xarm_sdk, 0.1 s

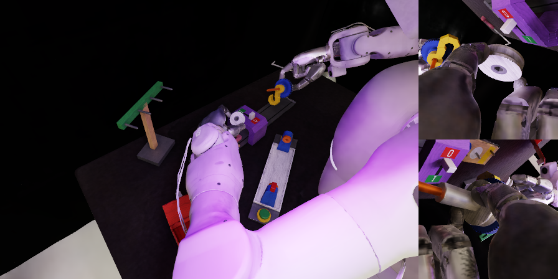R 410 -101 213, -3 57 -82, -100 6 8, 15, tips -53 -84 193, -47 -102 193, -28 -77 100, -9 -79 93, 10 -87 83. L 436 118 166, 3 -76 -65, 100 4 -1, 43, tips -53 71 198, -53 126 200, -23 75 103, -3 77 97, 16 85 87. Camera 59 525 703, 52 -42 -75, -63 -78 -1
right.set_servo_cartesian([410.1, -100.9, 213.4, 174.8, 34.3, -96.5])
right.set_gripper_position(132)
right.move_thumb(-52.8, -83.7, 193.2)
right.move_index(-47.3, -102.3, 192.8)
right.move_middle(-27.7, -76.6, 99.7)
right.move_ring(-8.9, -79.3, 93.3)
right.move_little(9.6, -86.7, 82.9)
left.set_servo_cartesian([436.4, 117.9, 166.4, -179.5, 49.5, 92.8])
left.set_gripper_position(385)
left.move_thumb(-53.0, 70.9, 198.2)
left.move_index(-53.1, 126.0, 199.6)
left.move_middle(-22.6, 75.3, 102.8)
left.move_ring(-2.9, 77.3, 97.1)
left.move_little(15.7, 84.7, 87.3)

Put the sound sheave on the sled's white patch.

right.set_servo_cartesian([409.9, -100.8, 213.2, 174.8, 34.2, -96.4])
right.set_gripper_position(0)
right.move_thumb(-52.7, -83.6, 193.2)
right.move_index(-47.3, -102.4, 192.9)
right.move_little(9.5, -86.9, 82.8)
left.set_servo_cartesian([442.5, 127.1, 133.8, -178.5, 41.4, 93.6])
left.set_gripper_position(0)
left.move_thumb(-53.0, 70.8, 198.2)
left.move_little(15.6, 84.8, 87.2)
